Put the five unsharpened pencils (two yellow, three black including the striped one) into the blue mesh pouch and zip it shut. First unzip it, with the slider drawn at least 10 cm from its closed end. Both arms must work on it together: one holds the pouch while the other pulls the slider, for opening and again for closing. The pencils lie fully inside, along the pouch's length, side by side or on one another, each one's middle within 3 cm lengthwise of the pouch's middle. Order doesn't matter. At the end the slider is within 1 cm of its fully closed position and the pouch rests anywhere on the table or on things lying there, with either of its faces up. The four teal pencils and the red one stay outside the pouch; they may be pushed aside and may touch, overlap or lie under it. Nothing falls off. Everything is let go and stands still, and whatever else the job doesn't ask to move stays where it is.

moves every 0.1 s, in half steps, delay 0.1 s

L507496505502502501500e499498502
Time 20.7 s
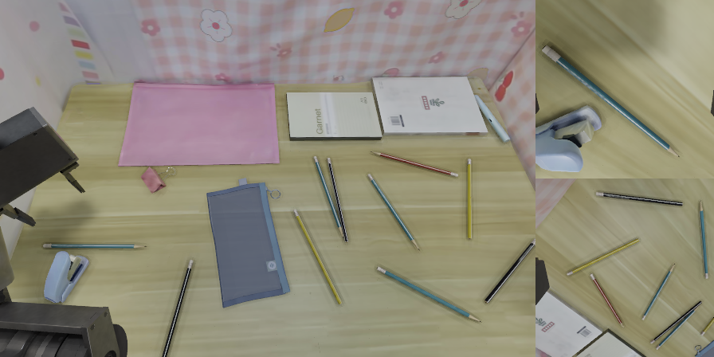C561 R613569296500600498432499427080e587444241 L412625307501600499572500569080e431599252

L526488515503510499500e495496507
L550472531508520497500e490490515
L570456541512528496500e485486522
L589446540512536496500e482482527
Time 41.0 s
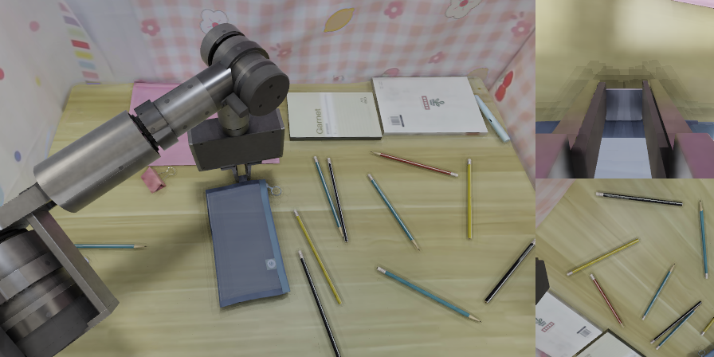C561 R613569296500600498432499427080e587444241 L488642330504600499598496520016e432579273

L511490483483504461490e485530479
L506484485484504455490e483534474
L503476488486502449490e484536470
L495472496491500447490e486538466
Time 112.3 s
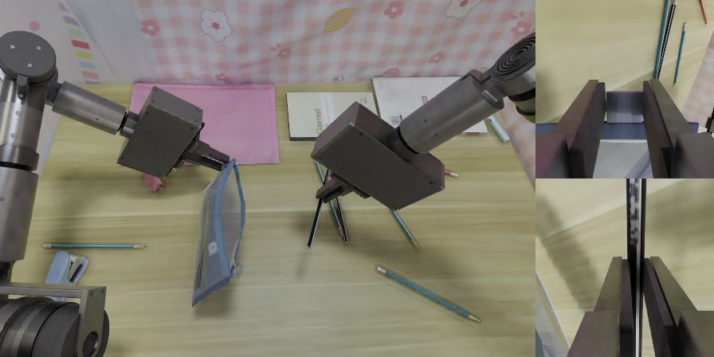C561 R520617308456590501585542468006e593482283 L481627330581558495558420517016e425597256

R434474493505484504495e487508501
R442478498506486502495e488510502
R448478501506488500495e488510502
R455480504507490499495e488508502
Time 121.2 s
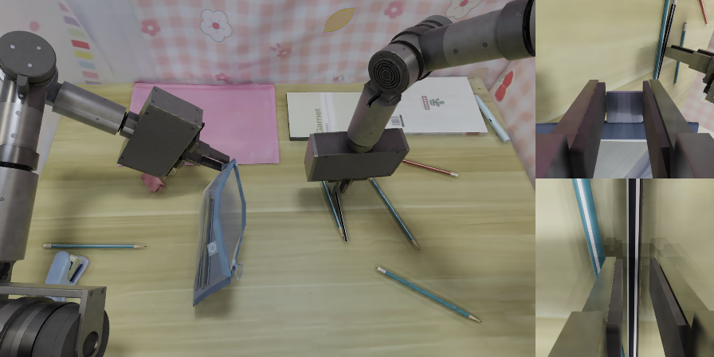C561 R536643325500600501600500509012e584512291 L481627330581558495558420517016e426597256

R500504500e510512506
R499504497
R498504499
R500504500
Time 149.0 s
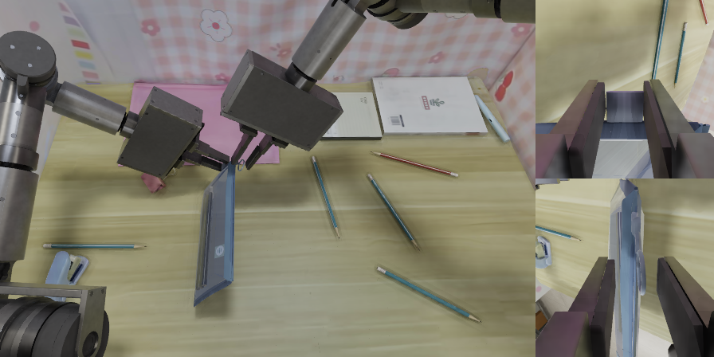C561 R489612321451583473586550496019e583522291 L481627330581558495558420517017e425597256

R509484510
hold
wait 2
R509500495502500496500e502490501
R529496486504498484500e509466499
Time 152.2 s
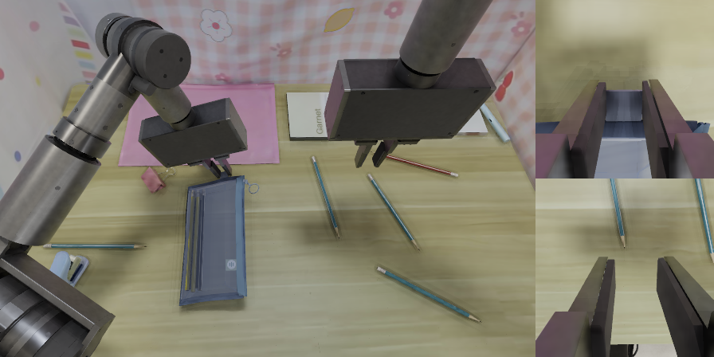C561 R536598313500600500600500505019e597478283 L479637330525597499597475507016e427590264

L502510501505504535490
L502508501505506530490e513470527
L503514499501504518490e494478519
L497520503501502507490
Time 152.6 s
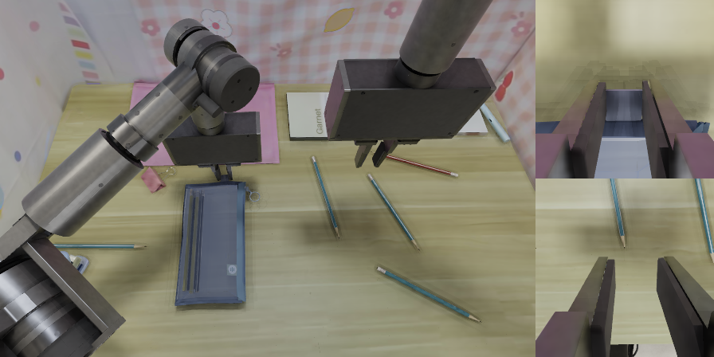C561 R536598313500600500600500505019e597478283 L479639330502600502600498504016e431586268

L497524501
L498524499
L498514499500500500514e487496506
L498504499500500500513e487494506
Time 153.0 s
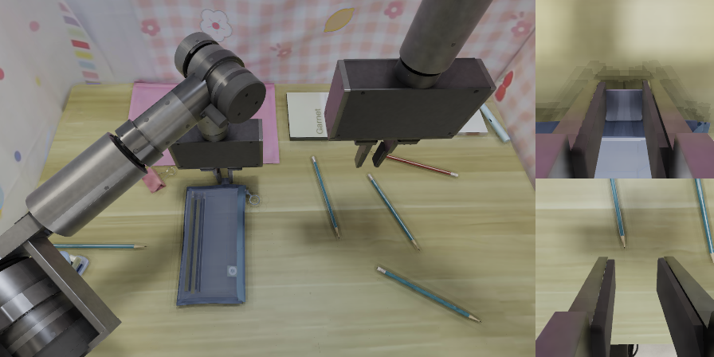C561 R536598313500600500600500505019e597478283 L479643330501600502600499504017e430585268

L495500502500500500510
hold
hold
hold
L500462500
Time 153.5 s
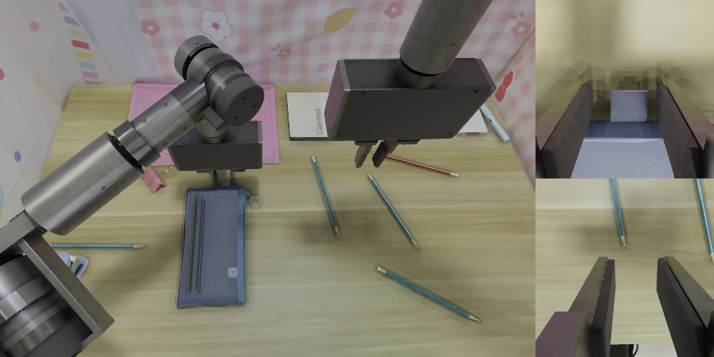C561 R536598313500600500600500505019e597478283 L479644330500600502600500504029e429584269

L500424500
L502406505
L502404505
L503442503e493468523
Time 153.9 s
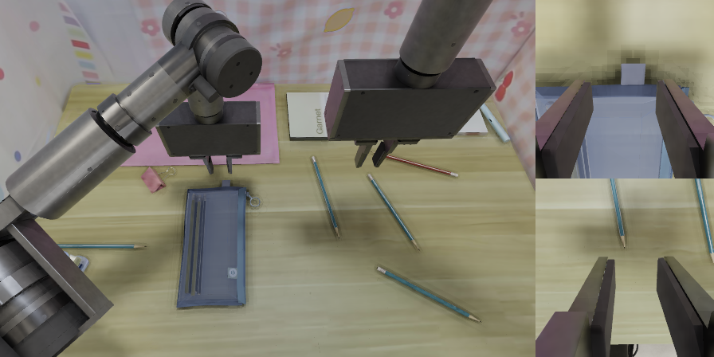C561 R536598313500600500600500505019e597478283 L478630329500600502600500504029e429581272

L503482503e490482513
L495500502
hold
hold
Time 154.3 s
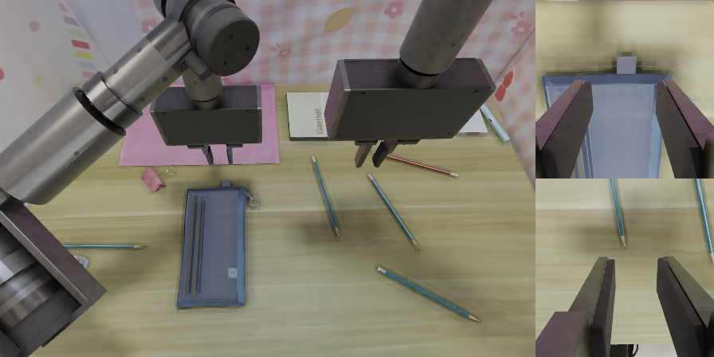C561 R536598313500600500600500505019e597478283 L479625330501600502600499504029e428577274

hold
hold
hold
hold
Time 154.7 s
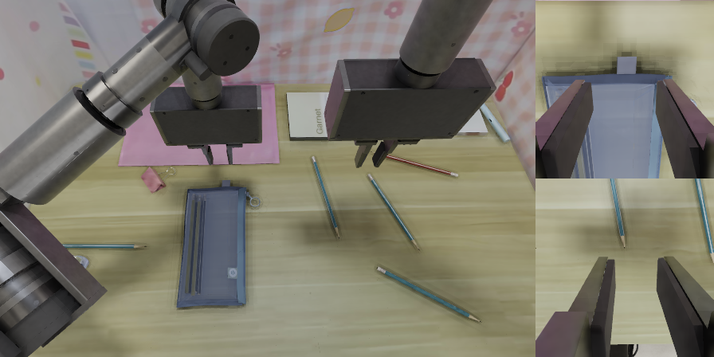C561 R536598313500600500600500505019e597478283 L479625330501600502600499504029e428577274

hold
hold
hold
hold
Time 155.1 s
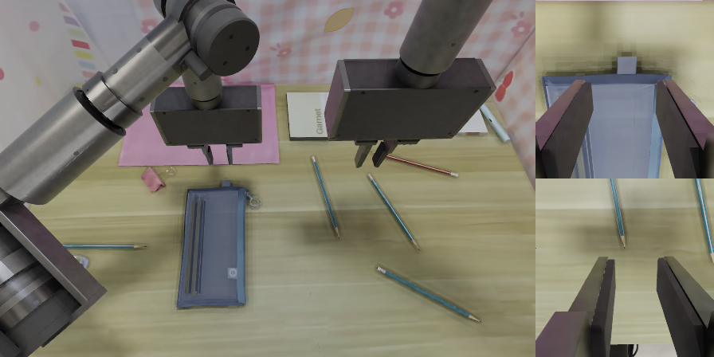C561 R536598313500600500600500505019e597478283 L479625330501600502600499504029e428577274

hold
hold
hold
hold
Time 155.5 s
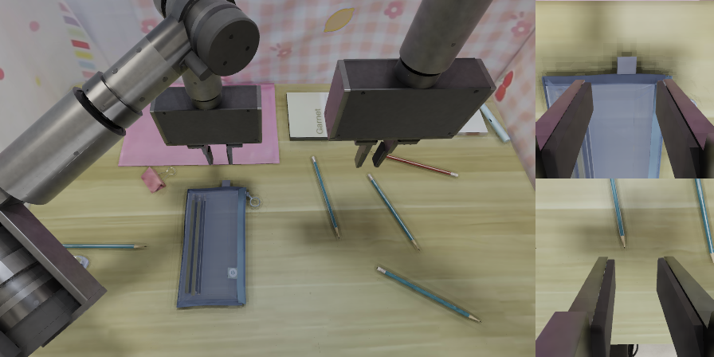C561 R536598313500600500600500505019e597478283 L479625330501600502600499504029e428577274

done
